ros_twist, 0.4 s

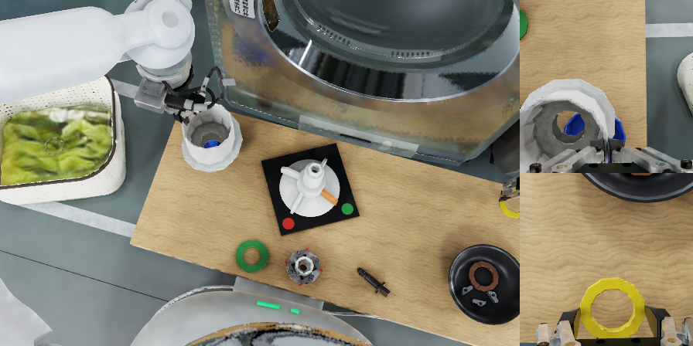R 543 -432 172, 1 0 -100, -3 100 0, 61. L 457 260 373, 0 1 -100, 3 100 1, 3. Camera 105 22 1264, 31 8 -95, 26 -97 0

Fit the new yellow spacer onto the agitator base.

right_twist: {linear: {x: -0.025, y: 0.143, z: 0.077}, angular: {x: -0.01, y: 0.00, z: 0.00}}
right_gripper: {position: 0.053}
left_twist: {linear: {x: 0.000, y: 0.000, z: 0.000}, angular: {x: 0.00, y: 0.00, z: 0.00}}
left_gripper: {position: 0.000}
